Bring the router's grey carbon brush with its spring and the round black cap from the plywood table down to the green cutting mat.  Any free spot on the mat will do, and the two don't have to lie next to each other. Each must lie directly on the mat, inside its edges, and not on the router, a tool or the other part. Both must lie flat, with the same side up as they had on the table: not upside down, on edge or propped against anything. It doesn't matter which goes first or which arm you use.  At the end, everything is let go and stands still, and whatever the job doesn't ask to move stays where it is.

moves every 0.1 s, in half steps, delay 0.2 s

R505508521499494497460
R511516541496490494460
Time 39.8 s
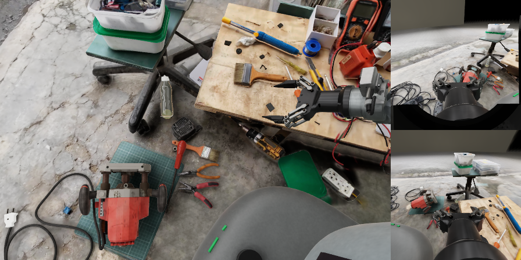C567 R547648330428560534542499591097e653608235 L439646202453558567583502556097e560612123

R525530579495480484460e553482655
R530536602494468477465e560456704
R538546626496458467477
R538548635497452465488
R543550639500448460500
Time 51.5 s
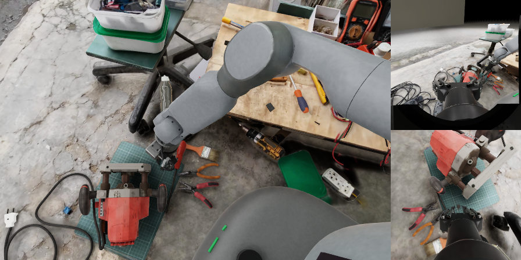C567 R469732311480597487425494565029e537583325 L439646202453558567583502556097e560612123

R556398559496520500508
R556398568497524501500
R564404578497528501500
R567410580495528502500
R572420589496532503500
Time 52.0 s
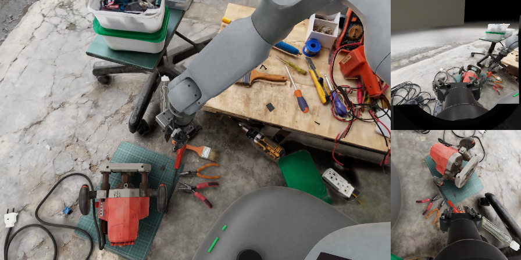C567 R482707326477597488437495578041e553562339 L439646202453558567583502556097e560612123

R574426594497534501500
R577434596497534501500
R576438600496534503500
R581448602496534503500
R581454607496536503500
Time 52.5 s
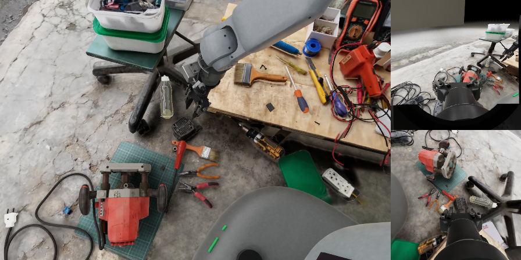C567 R500689349473596492462497592041e579549345 L439646202453558567583502556097e560612123

R582466610496536503500
R584472615498536504500
R586480616500534504500
R586484616500532504500
R586488619498532504500
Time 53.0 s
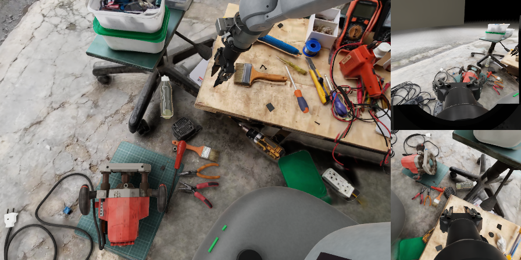C567 R520680375469595498490499600041e599547345 L439646202453558567583502556097e560612123

R586490620500530504500
R586498620501526503500
R586504619499524502500
R572514611502516501500
R555522601504508500500
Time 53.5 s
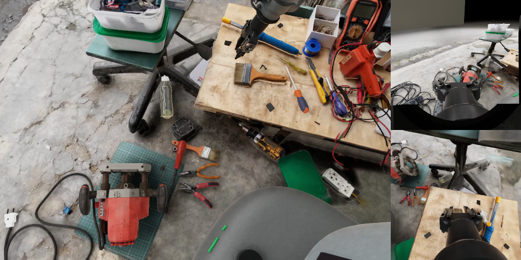C567 R541680402467594503514502599041e606551344 L439646202453558567583502556097e560612123

R525528566
R505528540
R494516517
R496502509
R495494506
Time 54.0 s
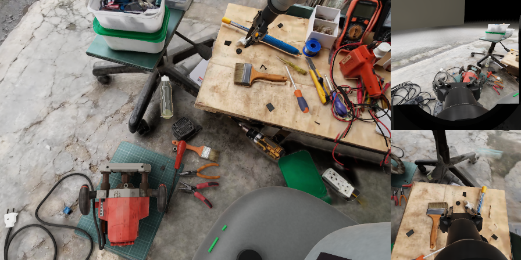C567 R548687415468594506517500598041e599558346 L439646202453558567583502556097e560612123

R496496503
R496496503
R496496503
R496496503
hold
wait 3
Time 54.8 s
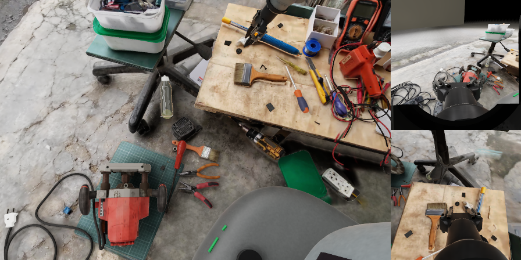C567 R548686416467594506517500598041e598560346 L439646202453558567583502556097e560612123

R496516500
R491530500
R489542499
R486544502
R486542502
R487536503
R489524504
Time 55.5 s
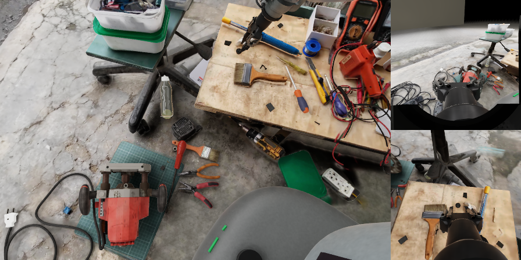C567 R545696416467594506518500598041e593565346 L439646202453558567583502556097e560612123

R495518502
R497510501
R500504500e488500501
Re491498500
R504502500
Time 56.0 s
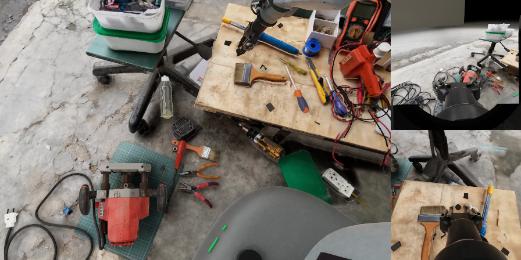C567 R543699416466594506518500598041e589570346 L439646202453558567583502556097e560612123

R504502500
R504502500
hold
hold
hold
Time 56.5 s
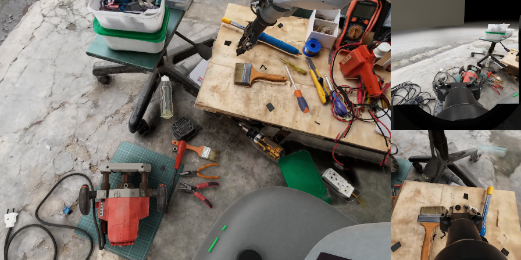C567 R543700416467594506517500598041e588569346 L439646202453558567583502556097e560612123

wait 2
R500500500500500500469
R500500500500500500469
R500500500500500500478
R500500500500500500488
R500500500500500500488
R500500500500500500488
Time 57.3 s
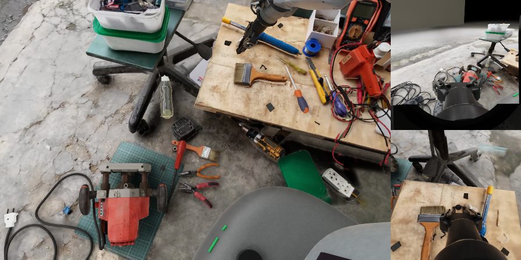C567 R543700416467594506517500598022e589568346 L439646202453558567583502556097e560612123

R500490500
R500478500
R499450497
R501432494
R494420463499498502490
R489422432499492502490
R473450393496488503490
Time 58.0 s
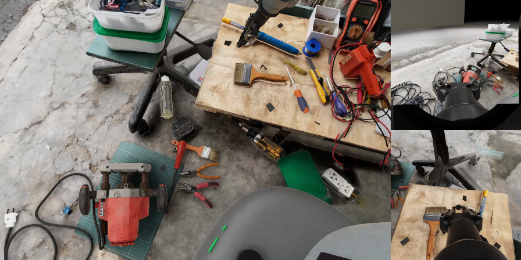C567 R543686415468594507517499599022e595558346 L439646202453558567583502556097e560612123

R464478370497484501490
R452498358496480500490
R442502364497480501490
R433508373497478501490
R426510379497478501490
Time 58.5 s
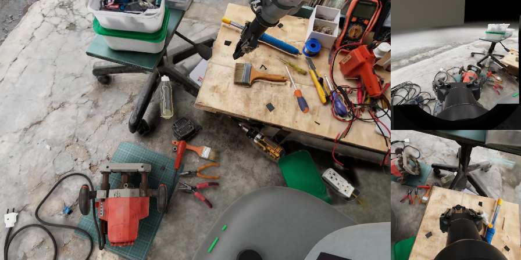C567 R533679387467594502503499600022e606546344 L439646202453558567583502556097e560612123

R416516389500476500490
R409520390499474502490
R404530397499474502490
R402538405500476500490
R402546409500476500490
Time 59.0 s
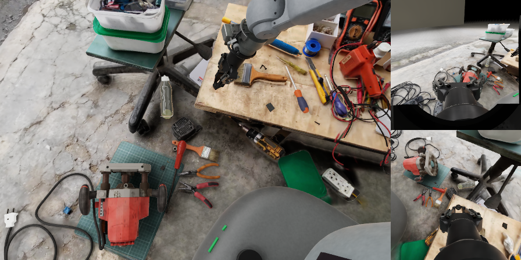C567 R513685360467594495483500599022e595547345 L439646202453558567583502556097e560612123

R401550415499474502490e402544500
R404560424500476500490e400556495
R402564427499478502490
R403568430501478503490
R408574432502480501490
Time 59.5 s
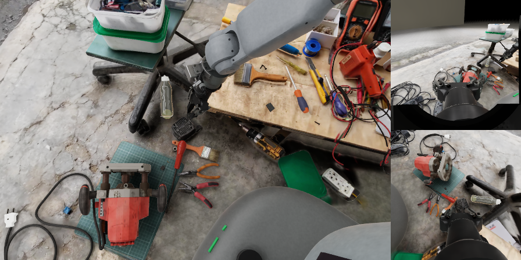C567 R490700340469594487464501593022e570558344 L439646202453558567583502556097e560612123

R409580435502482501490
R410582438501484503490
R423580448501490503490
R435576459
R454556475e446550451
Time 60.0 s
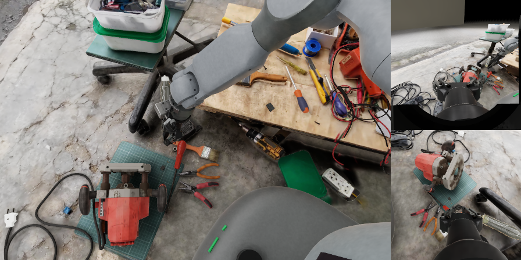C567 R470720324471594483451500587022e548575335 L439646202453558567583502556097e560612123

R469538487e459532462
R487520500
R497508501
R496498503
hold
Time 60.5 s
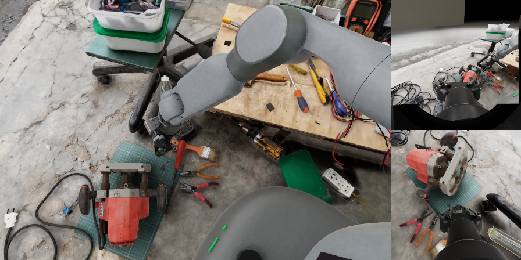C567 R464730320471594484451500587022e539585327 L439646202453558567583502556097e560612123

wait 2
R493510496
R491522496
R488534492
R486536493
R485530495
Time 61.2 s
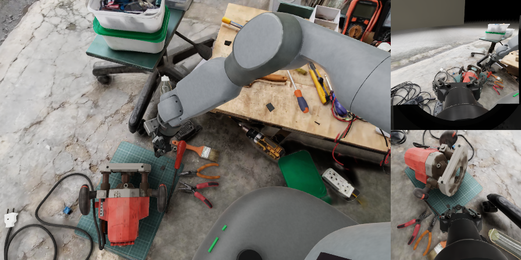C567 R463733320471594483451500587022e537588324 L439646202453558567583502556097e560612123

R487524496
R494518499
R502516501504496497490
R502512501
R502508501
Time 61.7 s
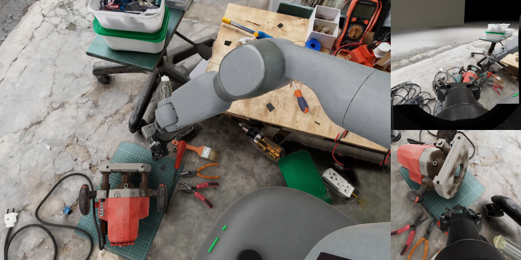C567 R460739318470594483452500588022e531592317 L439646202453558567583502556097e560612123

R502504501501498498516
R502500501500498500516
R502500501500498500513
hold
hold
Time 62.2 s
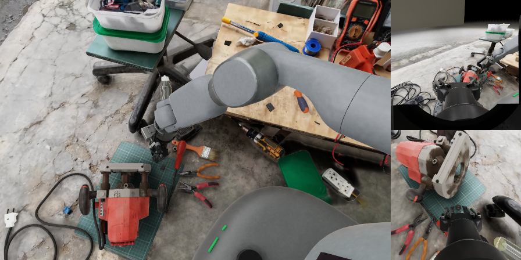C567 R460740318471594483450500587037e528592315 L439646202453558567583502556097e560612123

hold
R504490502
R506480505
R514456512
R523438512
R530424512
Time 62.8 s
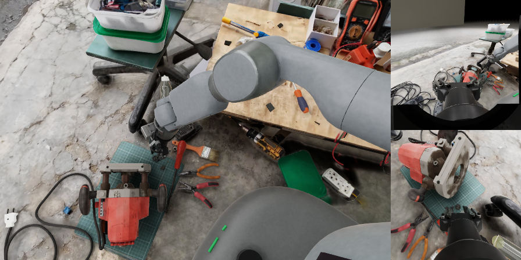C567 R461735319471594483450500587037e529586318 L439646202453558567583502556097e560612123

R535422511e537420556
R530444506e537446543
R516464499
R509484495
R503494499
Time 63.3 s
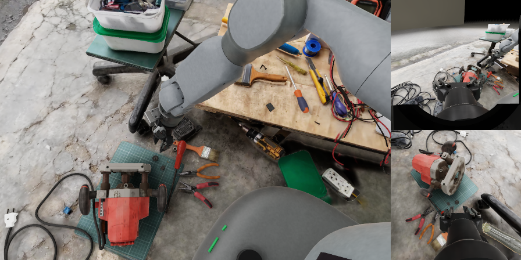C567 R467719323471594483450500587037e534571328 L439646202453558567583502556097e560612123

hold
hold
hold
hold
hold
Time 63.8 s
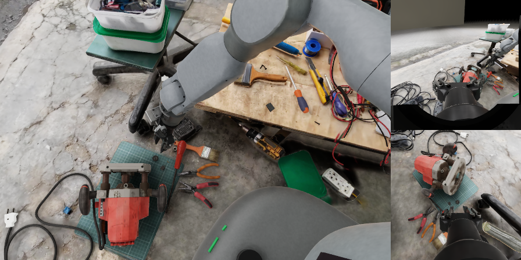C567 R467719322471594483450500587037e535569328 L439646202453558567583502556097e560612123

hold
hold
hold
hold
hold
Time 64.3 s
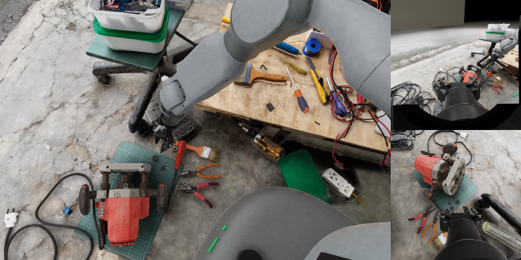C567 R467718322471594483450500587037e535569328 L439646202453558567583502556097e560612123

hold
hold
